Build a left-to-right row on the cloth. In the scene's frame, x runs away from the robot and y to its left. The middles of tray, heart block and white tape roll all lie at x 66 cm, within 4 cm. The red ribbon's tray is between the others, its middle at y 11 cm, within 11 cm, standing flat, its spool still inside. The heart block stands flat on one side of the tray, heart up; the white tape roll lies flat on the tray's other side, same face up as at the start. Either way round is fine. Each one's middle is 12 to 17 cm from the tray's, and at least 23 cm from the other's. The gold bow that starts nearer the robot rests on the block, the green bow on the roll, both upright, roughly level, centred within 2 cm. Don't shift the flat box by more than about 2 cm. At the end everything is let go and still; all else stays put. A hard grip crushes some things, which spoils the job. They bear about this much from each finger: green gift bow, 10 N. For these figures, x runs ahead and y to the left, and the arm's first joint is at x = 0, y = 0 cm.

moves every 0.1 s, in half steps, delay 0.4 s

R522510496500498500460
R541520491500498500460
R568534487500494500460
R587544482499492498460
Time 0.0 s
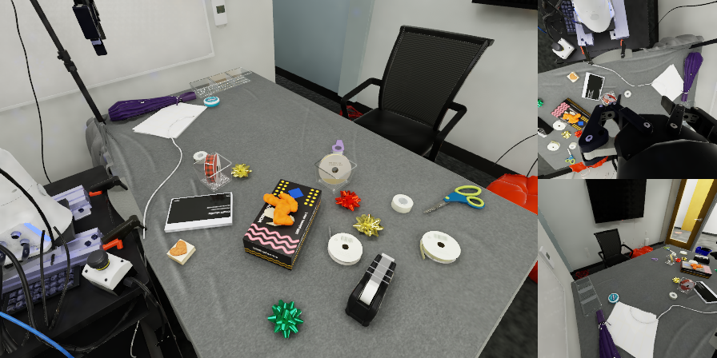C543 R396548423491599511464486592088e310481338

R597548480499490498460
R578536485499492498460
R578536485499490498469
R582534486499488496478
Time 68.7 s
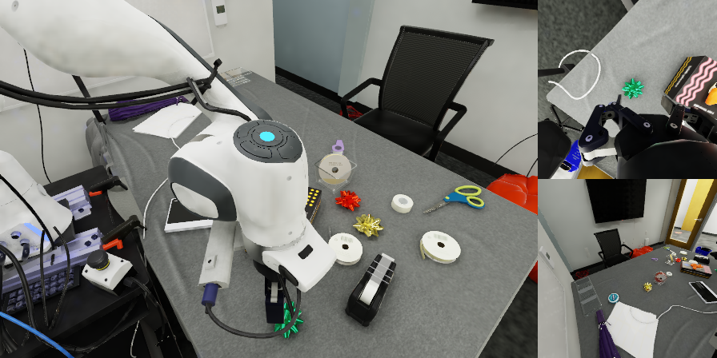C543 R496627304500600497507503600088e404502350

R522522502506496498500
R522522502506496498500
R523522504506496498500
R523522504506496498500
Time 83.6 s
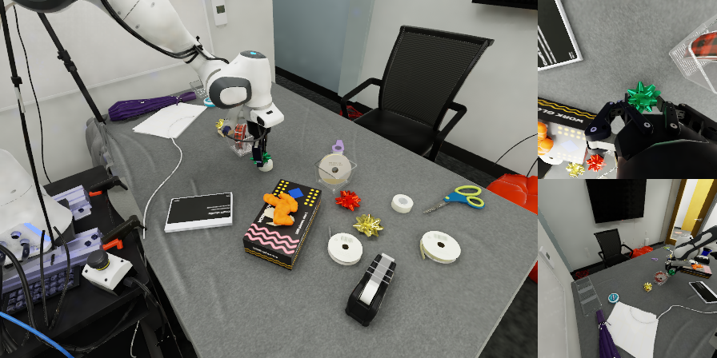C543 R486645428499600497517503599062e399508396

R514514510
R508508505
R503502503
hold
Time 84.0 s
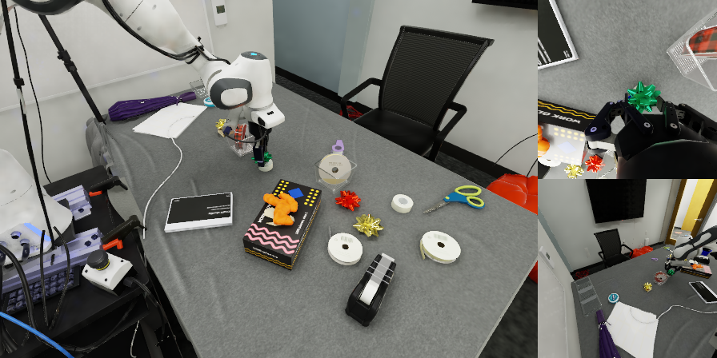C543 R488646430500600499518501598062e400510396

R498494501
R497496499
R495496498
R495496498
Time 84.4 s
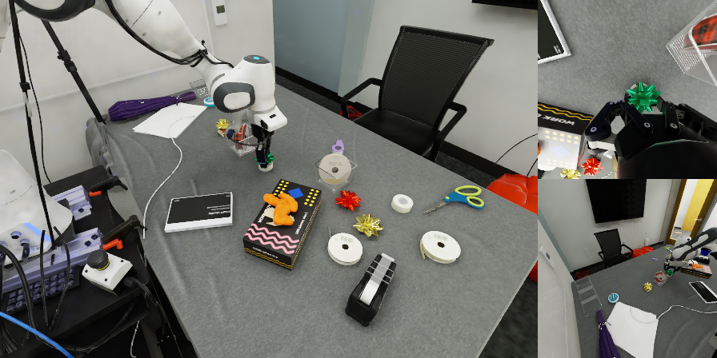C543 R490648431500600500518500598062e401511396

R495496498
R495496498
R495496498
R495496498
R495496498498500501526
R495496498498500501526
R495496498498500501523
R495496498498500501515
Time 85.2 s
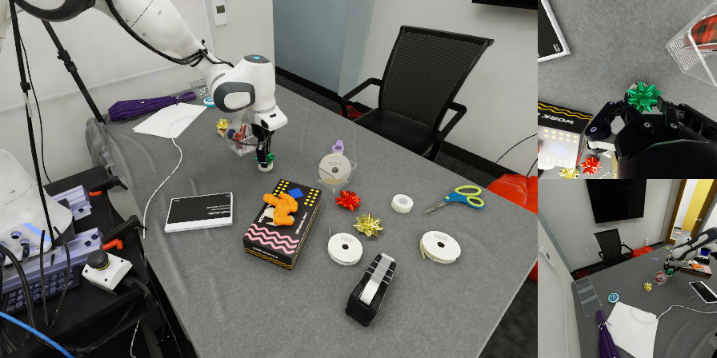C543 R490648431500600500517499598062e401511396

R495496498498500501506
R494496496
R494474496
R494452496
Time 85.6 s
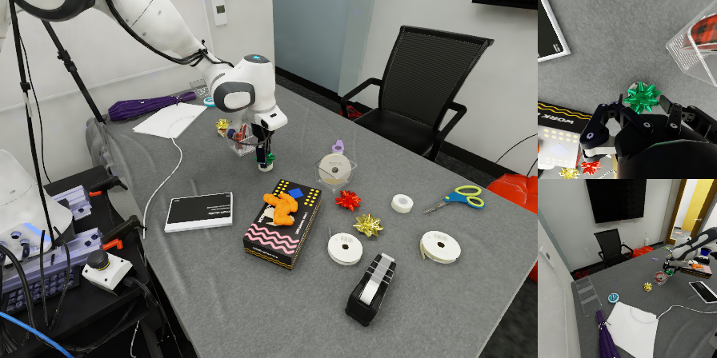C543 R490648431500600501517499598088e401511396

R497410497
R497376497
R490356502
R483348506
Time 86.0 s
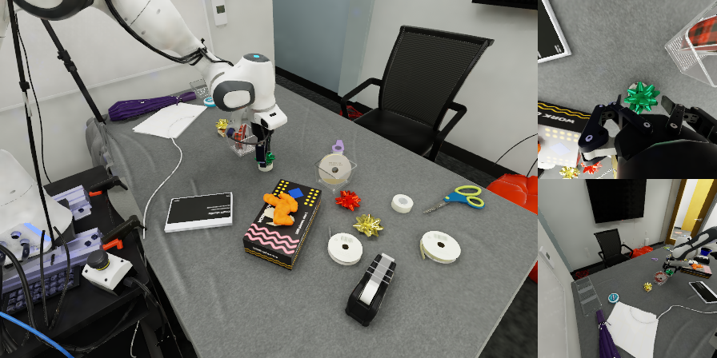C543 R489646431500600501517499598088e400509395

R475364514
R471382520
R473412519
R477434517
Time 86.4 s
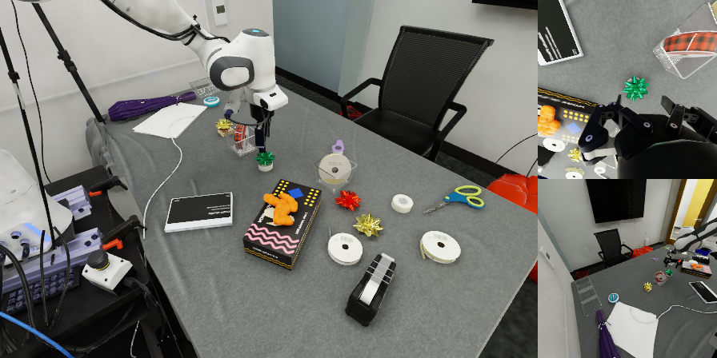C543 R489626433499600502516499599088e394501393

R485458510
R491472504495504498500
R499488496495504498500
R503496492495502498500
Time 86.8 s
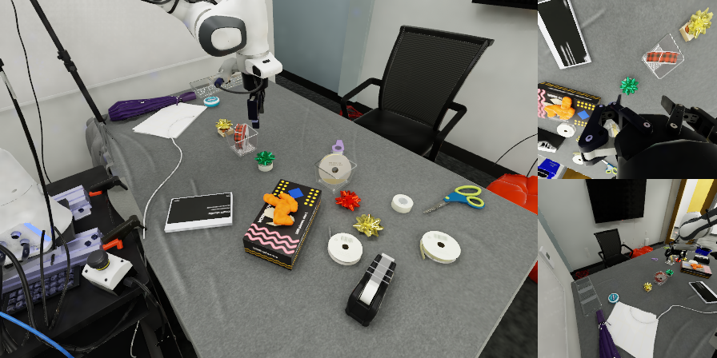C543 R485609438499600502516498599088e387493390

R505500492
R505502492
R506502493
R506500493
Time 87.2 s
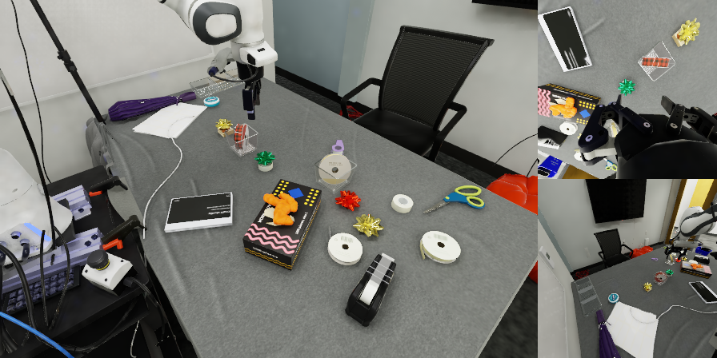C543 R483606439499600502516498599088e385491390

R507500495
R506500498
hold
hold
hold
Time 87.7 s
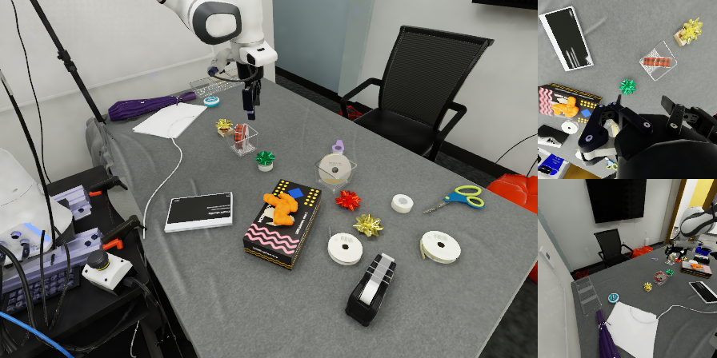C543 R483606438500600501516500599088e385491390

hold
hold
hold
hold
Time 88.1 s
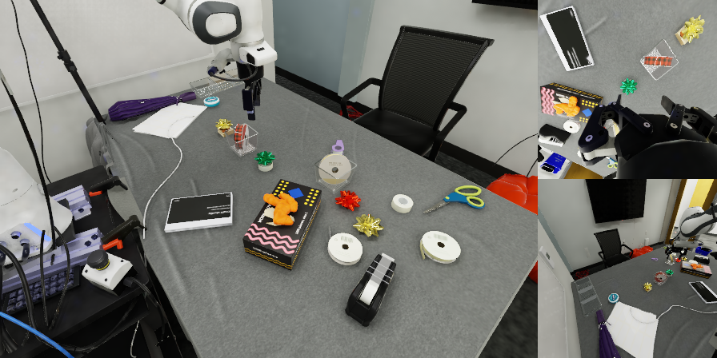C543 R484606438500600500517500599088e385491390

hold
hold
hold
hold
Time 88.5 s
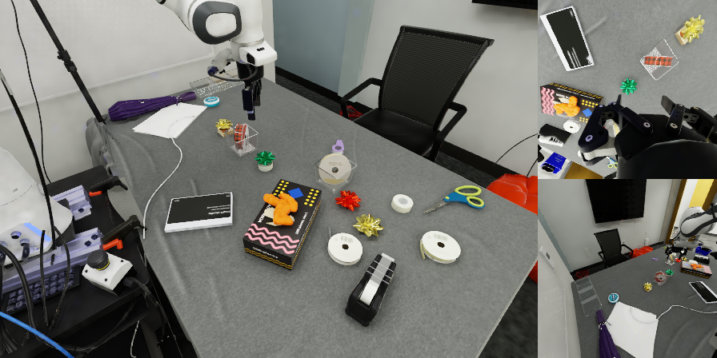C543 R484606438500600500517500599088e385491390

hold
hold
hold
hold
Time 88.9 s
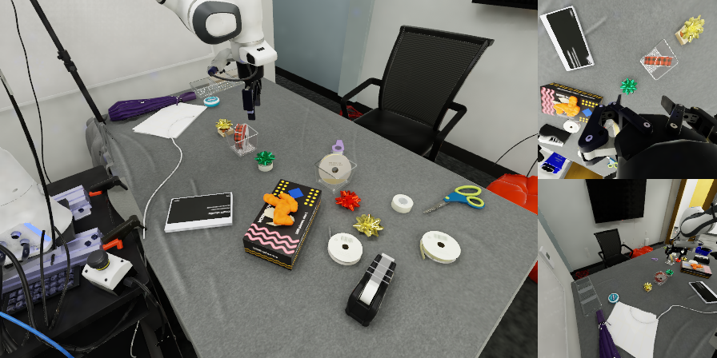C543 R484606438500600500517500599088e385491390

hold
hold
hold
hold
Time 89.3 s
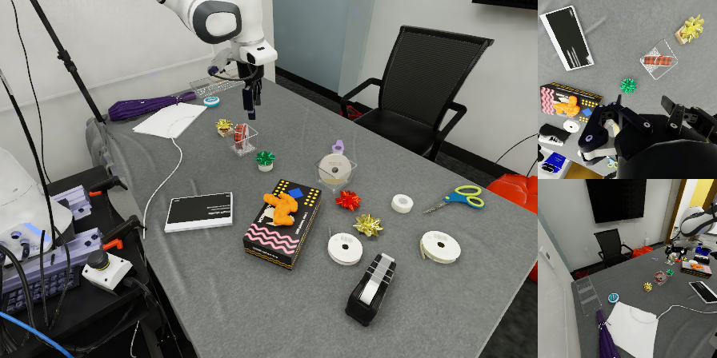C543 R484605438500600500517500599088e385491390

done
